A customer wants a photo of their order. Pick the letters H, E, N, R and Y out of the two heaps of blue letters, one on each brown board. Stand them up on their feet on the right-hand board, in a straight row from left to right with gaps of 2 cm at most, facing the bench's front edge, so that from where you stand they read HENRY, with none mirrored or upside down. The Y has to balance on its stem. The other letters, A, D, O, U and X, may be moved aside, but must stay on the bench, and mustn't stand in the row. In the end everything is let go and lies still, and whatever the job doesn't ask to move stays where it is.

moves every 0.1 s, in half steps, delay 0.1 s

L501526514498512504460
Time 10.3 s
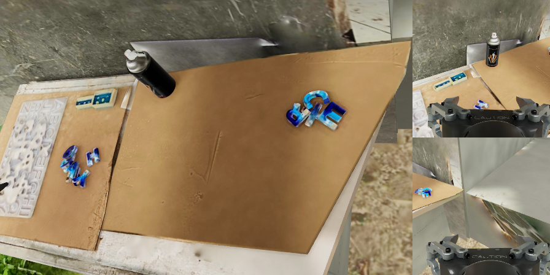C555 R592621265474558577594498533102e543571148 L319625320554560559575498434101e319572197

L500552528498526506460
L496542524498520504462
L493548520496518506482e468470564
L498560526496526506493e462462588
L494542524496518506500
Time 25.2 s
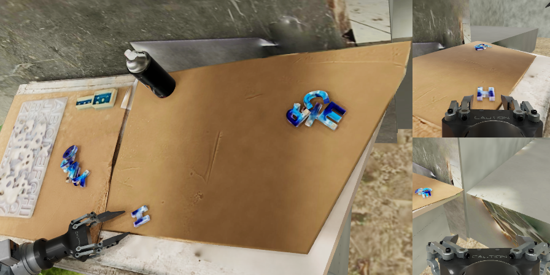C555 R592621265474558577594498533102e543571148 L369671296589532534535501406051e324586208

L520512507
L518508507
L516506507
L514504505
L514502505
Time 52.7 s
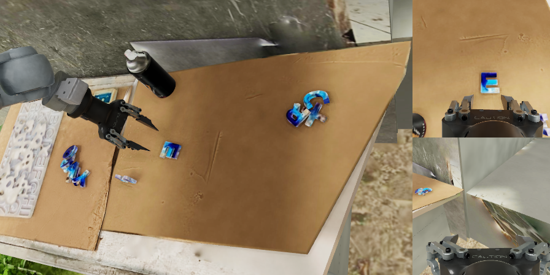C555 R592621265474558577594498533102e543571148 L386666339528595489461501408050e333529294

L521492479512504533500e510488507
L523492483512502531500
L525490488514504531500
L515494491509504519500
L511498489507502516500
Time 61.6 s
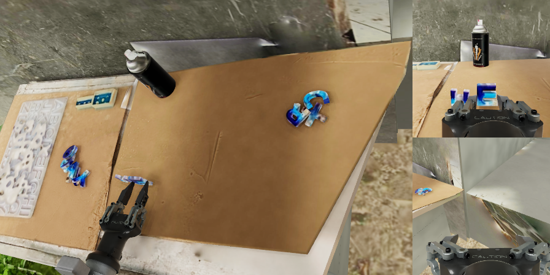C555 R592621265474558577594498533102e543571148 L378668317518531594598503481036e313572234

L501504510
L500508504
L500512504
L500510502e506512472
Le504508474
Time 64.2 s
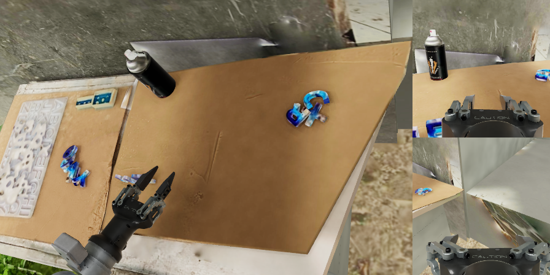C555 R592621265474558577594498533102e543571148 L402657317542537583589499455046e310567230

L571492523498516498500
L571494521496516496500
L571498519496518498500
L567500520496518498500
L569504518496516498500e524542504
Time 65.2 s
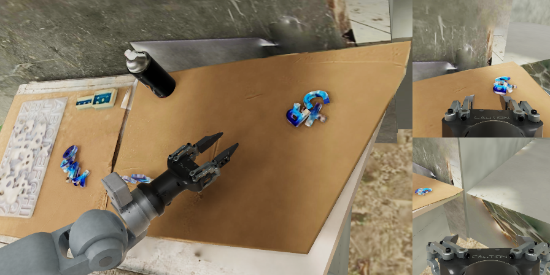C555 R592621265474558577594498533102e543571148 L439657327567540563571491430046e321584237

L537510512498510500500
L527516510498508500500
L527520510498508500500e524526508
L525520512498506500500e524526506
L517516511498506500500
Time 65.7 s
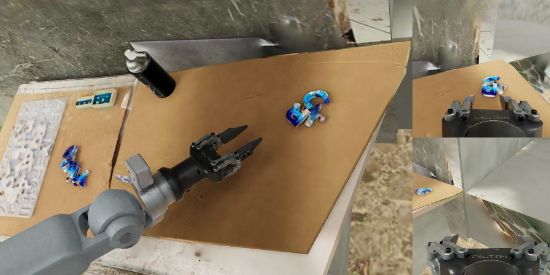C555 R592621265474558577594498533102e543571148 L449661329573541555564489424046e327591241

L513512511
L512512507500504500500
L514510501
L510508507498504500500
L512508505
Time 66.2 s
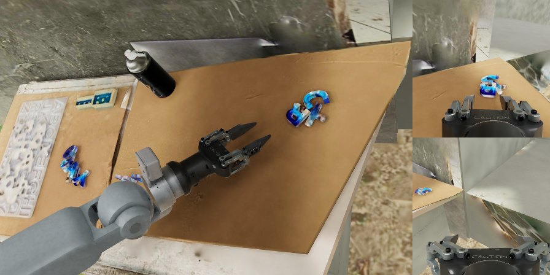C555 R592621265474558577594498533102e543571148 L452663331575541552561488422046e330594243

L510508507500502500500
L508506501
L504504500
hold
hold
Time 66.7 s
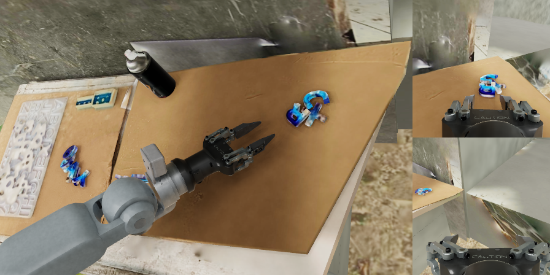C555 R592621265474558577594498533102e543571148 L454665332576541551560488421046e332595245

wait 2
L519508511496504506506
L537518522493506510506
L542516529495504510500
L533522520493504510500
L525518518495502508500
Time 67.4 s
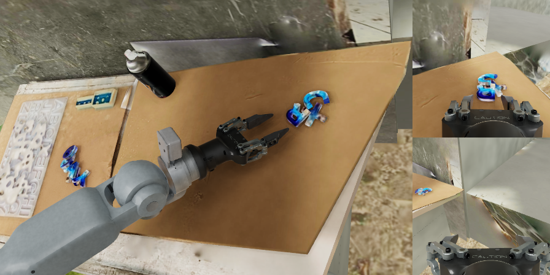C555 R592621265474558577594498533102e543571148 L461668336575547547558488419051e337598250

L511510511
L510510505
L509512509
L511510509
L510510507
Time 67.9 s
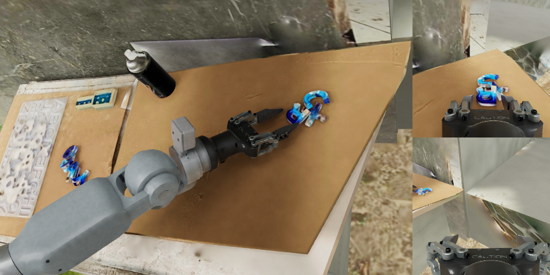C555 R592621265474558577594498533102e543571148 L465670339574550546558489419051e342601253

L510510505
L510508507
L508508506
L506506504
L502504502
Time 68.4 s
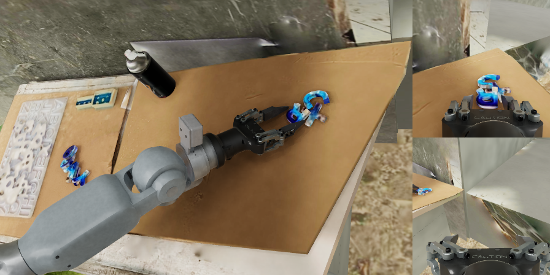C555 R592621265474558577594498533102e543571148 L467672341574550546558489419051e345602254

L500502500
hold
hold
L500500500498500500479
L500500500498500500479
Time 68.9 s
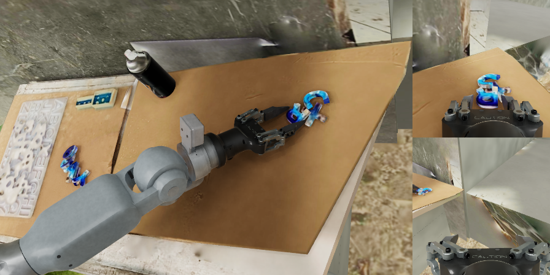C555 R592621265474558577594498533102e543571148 L467673341574550546558488419048e345602254

L500500502500500500485
L500500500500500500492
L500500500500500500492
L500500500500500500492
L496472500502504504490
L492446497504506506490
L482450495513514515490
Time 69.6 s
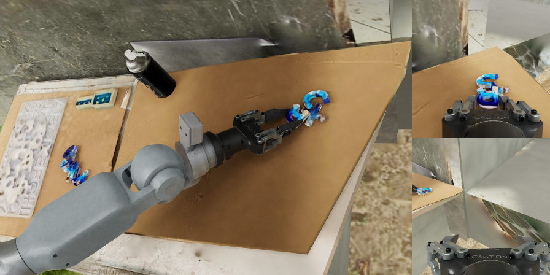C555 R592621265474558577594498533102e543571148 L467670340573552544557490418039e343601255

L477474486517522521490
L471490480516526525490
L469494480516524525490
L469496478516524525490
L469498476516526525490
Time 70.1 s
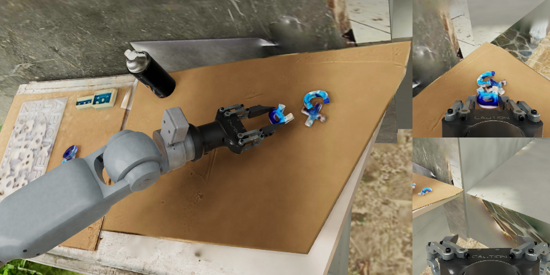C555 R592621265474558577594498533102e543571148 L459665337570560538539512409039e335592260

L469496480516526525490
L469496480516524527490e479472509
L469496478518524527490e482474507
L471496478516524525490
L469498480516524525490
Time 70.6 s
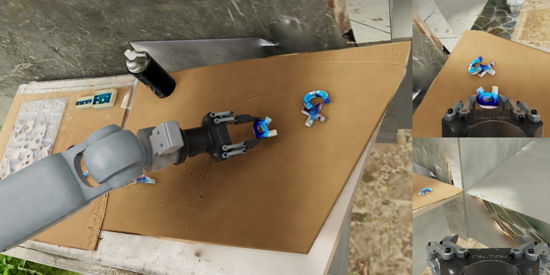C555 R592621265474558577594498533102e543571148 L451665332562571534512534407039e329584264

L469498478516524525490
L469498476516524525490
L469496478516524525490
L469498478516526525490
L469498478516526525490
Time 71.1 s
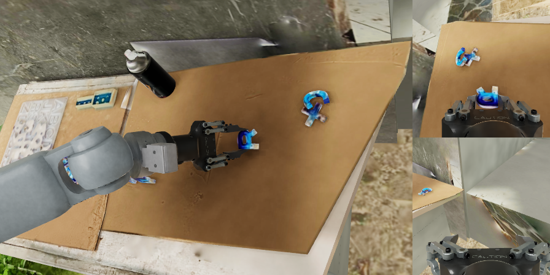C555 R592621265474558577594498533102e543571148 L442664328551579533482548414039e326576267

L467500478516524525490
L469498478516524525490
L469498478516524525490
L469498478516524525490e492490497
L469500476514524525490e492494495
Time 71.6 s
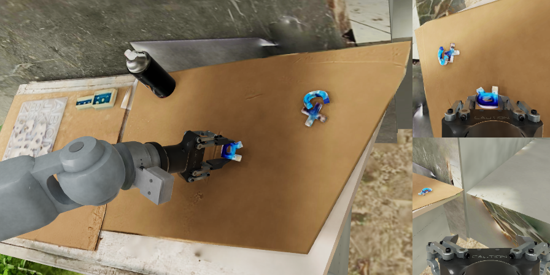C555 R592621265474558577594498533102e543571148 L434664323539585536452552430039e323569270

L471498478514524525490
L469498480516524525490
L469500478516524525490
L467500476516524525490
L469498478516524525490e493500490
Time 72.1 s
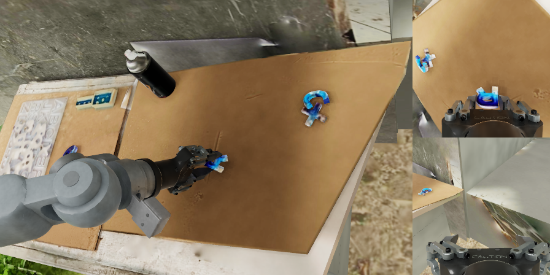C555 R592621265474558577594498533102e543571148 L425664319527586542426547452039e322567270

L467500476514524525490e493506486
L471500476514524525490
L469500478516524525490
L469502476514524525490
L467502478514524525490
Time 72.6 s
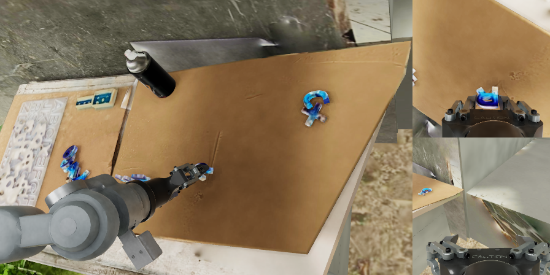C555 R592621265474558577594498533102e543571148 L417663315517584551408532476039e321566268

L469502480516524525490e493504484
L467504478516524525490e493508480
L467504478514522525490
L479504485507512514490
L483506485505512512490
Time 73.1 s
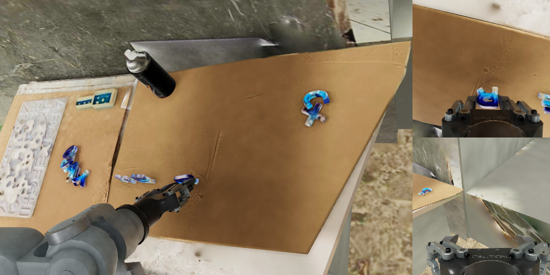C555 R592621265474558577594498533102e543571148 L409663311510579561401513499039e319566266

L481504491509516517490
L479508485507514516490
L485504489505508510490
L486508493505508508490
L486510495505508510490
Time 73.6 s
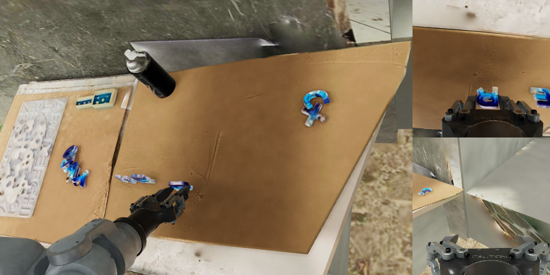C555 R592621265474558577594498533102e543571148 L405664309508575565401502511039e319566265

L484512495505508512490
L488510495505510510490
L488510495505510510490
L490508495504506506490
L494506496
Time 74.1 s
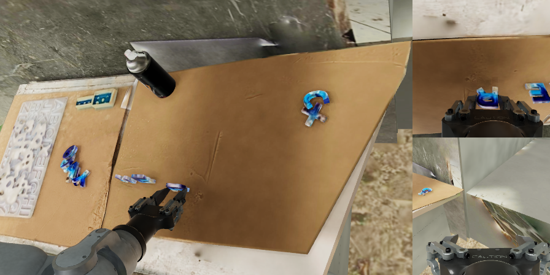C555 R592621265474558577594498533102e543571148 L403665309507572569402492518039e319567265

L498502498
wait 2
L501506508
L505510516
L507508520500500502490
L507504520
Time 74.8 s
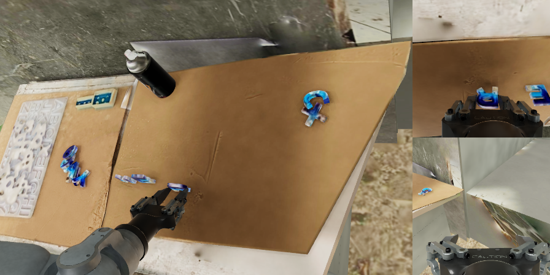C555 R592621265474558577594498533102e543571148 L403667310507573568402491519039e320567266

L505504516
L505504514
L503502510
L503504508
L502510504
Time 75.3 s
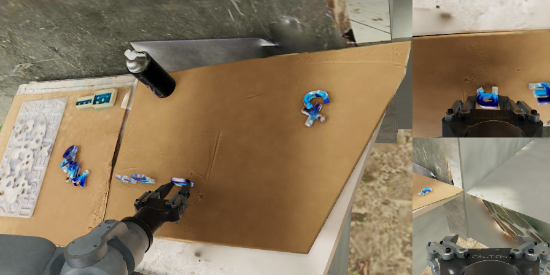C555 R592621265474558577594498533102e543571148 L403668313506573569402491519039e321568267

L502508502
hold
hold
hold
hold
L502500500498502500514
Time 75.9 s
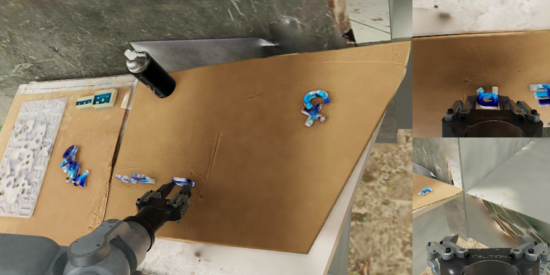C555 R592621265474558577594498533102e543571148 L403670314506572569402491519039e321569267

L500500500498502500510
L498500502500500500507
hold
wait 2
L499486488
L497474478
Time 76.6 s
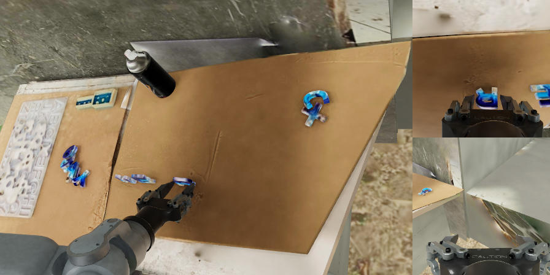C555 R592621265474558577594498533102e543571148 L404669313507573568402491519048e321568267

L471474476500504502500
L445478480500508504500
L441484484498506504500
L444488494498506504500
L438492504500508504500
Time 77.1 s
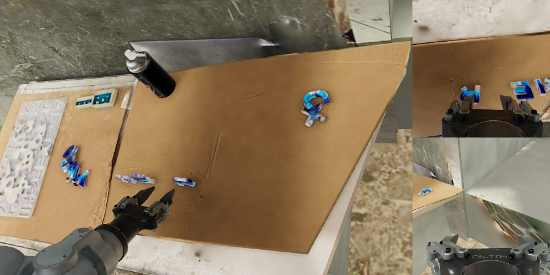C555 R592621265474558577594498533102e543571148 L394664310508573568403489523048e314558261

L426494505500508506500
L450498503500506504500
L452498505500506504500
L439498506500508504500
L417496509502506506500
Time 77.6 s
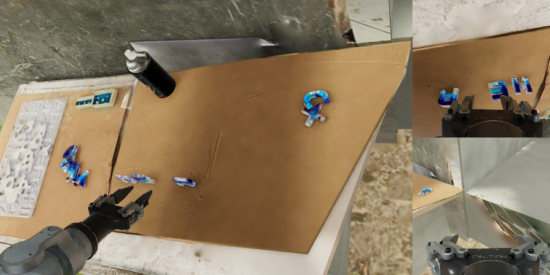C555 R592621265474558577594498533102e543571148 L380662311511573567406487530048e308544253

L448498503
L450498505500504504500
L441498506500510504500
L417496511499508508500
L447498507
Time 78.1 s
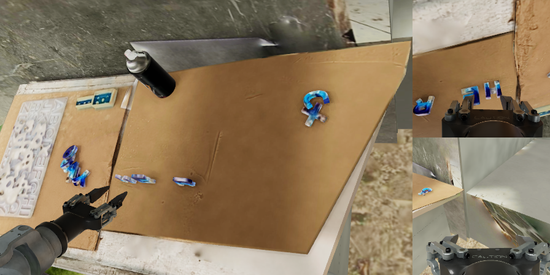C555 R592621265474558577594498533102e543571148 L365661312513573567408483536048e305533246

L449496509502504504500
L441496508502508502500
L417496511502508506500
L447498509500504504500
L447498509500504504500e502478500
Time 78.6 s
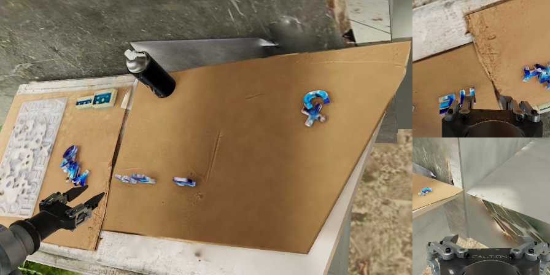C555 R592621265474558577594498533102e543571148 L350660314515574566411480542048e304525240

L439498510500508504500e502476502
L423496515501506508500
L447498511502504504500
L459502507500504502500
L461506508500504504500
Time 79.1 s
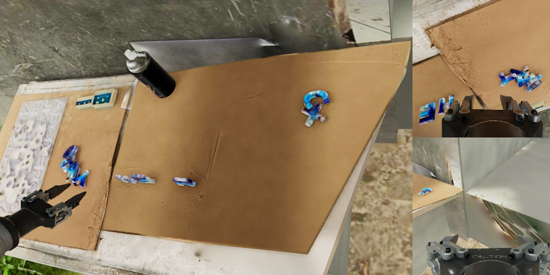C555 R592621265474558577594498533102e543571148 L338660317516574565414478546048e305521240

L461504512
L471502508500504502500
L478502507
L482502507
L484502507502502502500
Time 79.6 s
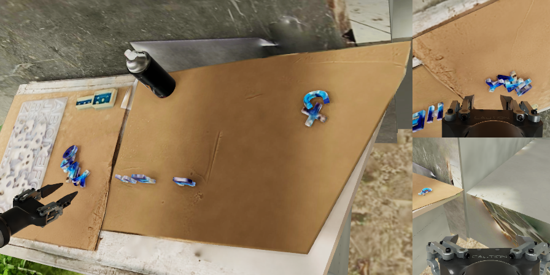C555 R592621265474558577594498533102e543571148 L330661318516575565416476549048e305521239

L488500505
L488502503
L488502503500502500500
L490502503
L494502502
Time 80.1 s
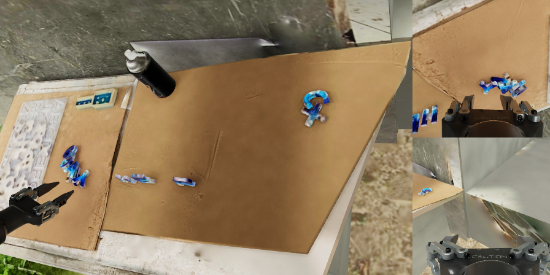C555 R592621265474558577594498533102e543571148 L327661319517574565417475550048e305521240

hold
hold
hold
L499518508504504498507
L497534514506506498507
L492540505506506500505
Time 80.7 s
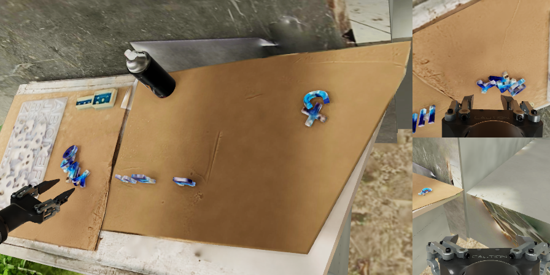C555 R592621265474558577594498533102e543571148 L327663321519572567417475550052e305523241

L490526503
L494520504
L499514510
L501514510
L499510512
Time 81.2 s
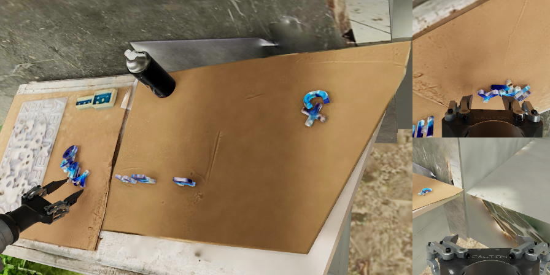C555 R592621265474558577594498533102e543571148 L327669323520571568419474552055e305530244

L499510512
L501510510
L501510510
L501508508
L500502506
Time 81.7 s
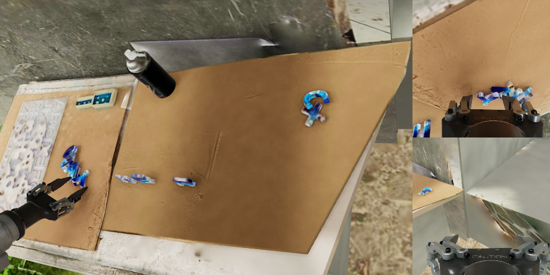C555 R592621265474558577594498533102e543571148 L327672326520571568419473552055e305533246

hold
hold
hold
L498502500
L498504500
L498504500
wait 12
L500502498500500500478
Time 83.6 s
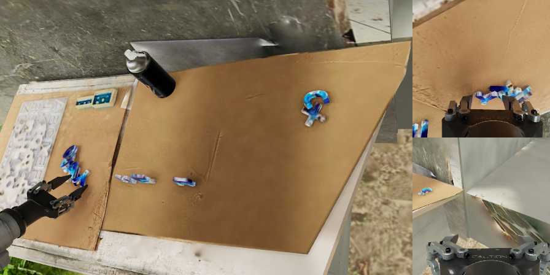C555 R592621265474558577594498533102e543571148 L327672327520570568419473552055e305533246

L500502498500500500478
L502504496498500498485
L503506492498502500494
L501506492
L501506492
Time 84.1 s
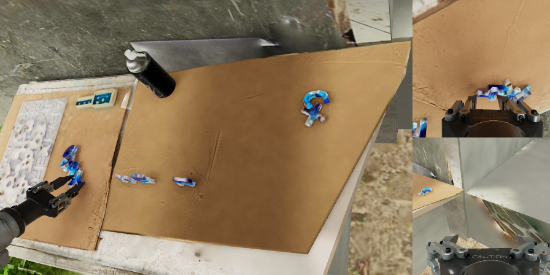C555 R592621265474558577594498533102e543571148 L327671327520570569419473551037e305533246

L500506494
L503480492498498498507
L506452492496496496500
L512442499495484486500
L522448505496474476500
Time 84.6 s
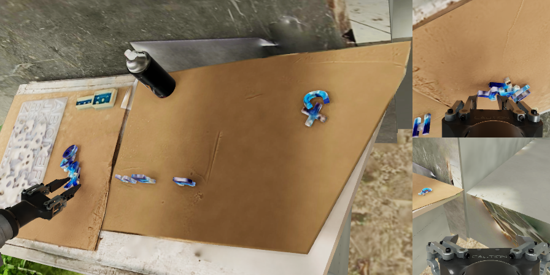C555 R592621265474558577594498533102e543571148 L327667325520572567416477549036e305528243

L530458500494472474500
L526460500494472476500
L532462500494474474500
L532464498494474474500
L534468498494472474500
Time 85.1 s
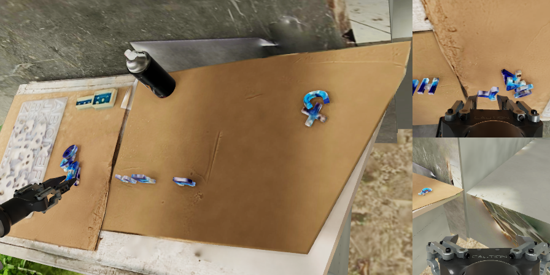C555 R592621265474558577594498533102e543571148 L333658324519573566403501526036e305521239

L538474498494472474500
L542480497494472476500
L540482495494472476500
L541486493494472474500
L539488492494474476500
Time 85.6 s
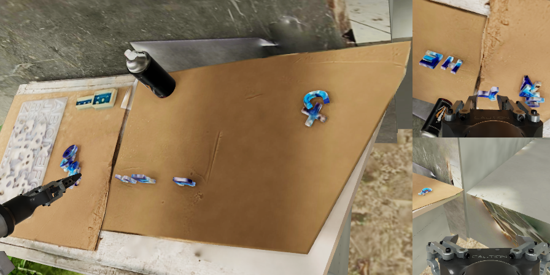C555 R592621265474558577594498533102e543571148 L342654322518573566403526498036e305519237

L540488495494474476500
L540488495494472474500
L541490493494472474500
L543490493492472475500e501500510
L542490495492472475500e501500510
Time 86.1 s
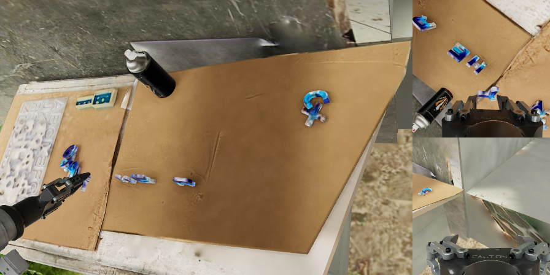C555 R592621265474558577594498533102e543571148 L351653319518574564416546471036e305520237

L544488499494472474500
L540492495494472474500
L541492493494472476500
L541494493494472476500
L542494495494472474500
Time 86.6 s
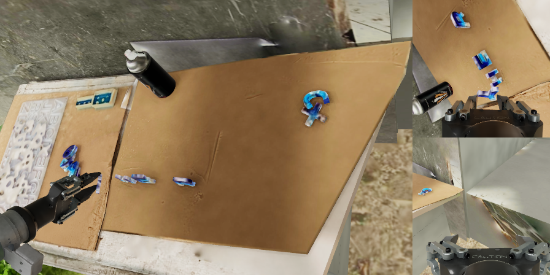C555 R592621265474558577594498533102e543571148 L361652316519575563440560447036e305521239

L539494492492472475500
L539494492492474475500
L541494493494472476500
L539496492494472476500
L543496491492474475500
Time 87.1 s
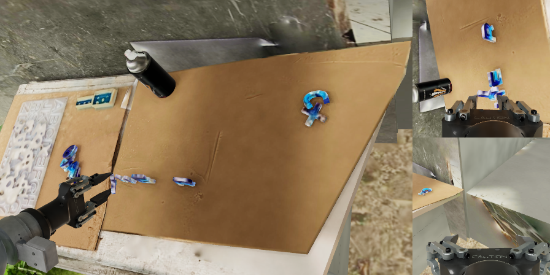C555 R592621265474558577594498533102e543571148 L371652314520575563472565430036e305526241

L537496492492472475500
L539496492494472476500
L539496492494472476500
L541496491492472475500
L539498490492472475500
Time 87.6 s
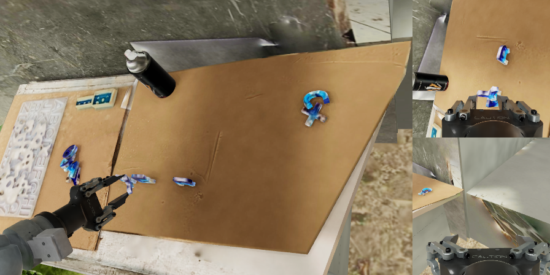C555 R592621265474558577594498533102e543571148 L381652311521576562507562422036e305531245

L541498491492474473500
L541498491492474475500
L539498490492472475500
L541498489492472473500
L539500490492474475500
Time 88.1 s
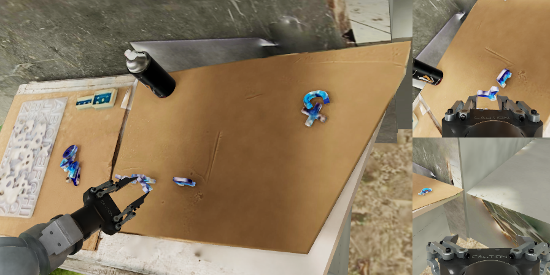C555 R592621265474558577594498533102e543571148 L391653308522575562542550424036e306538249

L541500491492474475500
L541498493492472475500
L539500490492472475500
L541500493494472474500
L541502491492474473500e508542501
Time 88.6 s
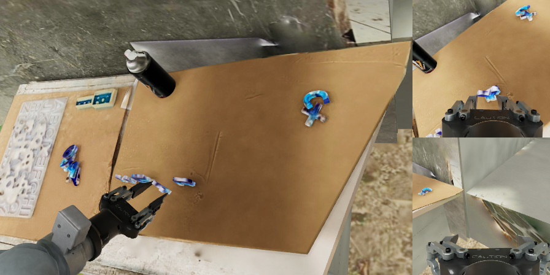C555 R592621265474558577594498533102e543571148 L401654306524575562571530436036e308547253

L539504492492474475500e508544499
L536502496494472476500
L536510494492472475500
L530518494492472475500
L516510501497484486500
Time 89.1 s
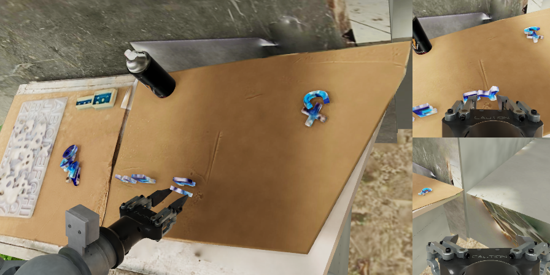C555 R592621265474558577594498533102e543571148 L411656303525574562589506456036e311558254

L510512503497488490500
L512514507495482486500
L516516505495482486500
L508508505499490492500
L504506506498494494500
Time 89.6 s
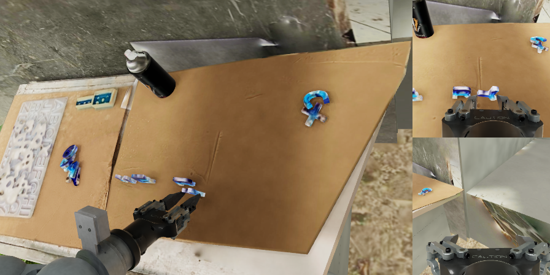C555 R592621265474558577594498533102e543571148 L415660303526574562595493469036e314565255

L501508508499492492500
L503508510499490492500
L501510508497490492500
L503508510497490492500
L503508510498492494500
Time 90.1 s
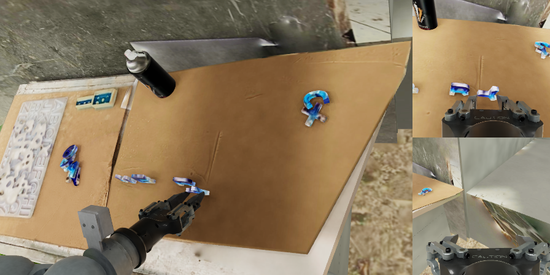C555 R592621265474558577594498533102e543571148 L416662304526574563596485478036e315567255

L503504508e501508490
L500500504e497502490
L500498504
L500496504
L500496502
